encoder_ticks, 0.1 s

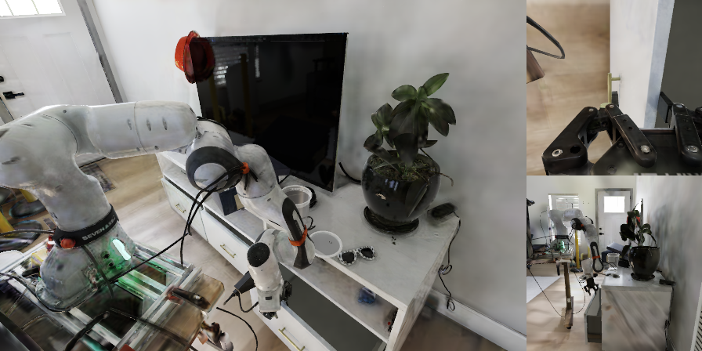R joints -51 89 5 -81 126 180 -68, 266 -357 265, 17 -6 -98, 93 -31 18, 51. Camera -203 -629 1168, 73 45 -52, 48 -88 -9
1463,3064,2102,1128,3477,4094,1270,51

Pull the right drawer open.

1427,3084,2155,1108,3393,4232,1312,50
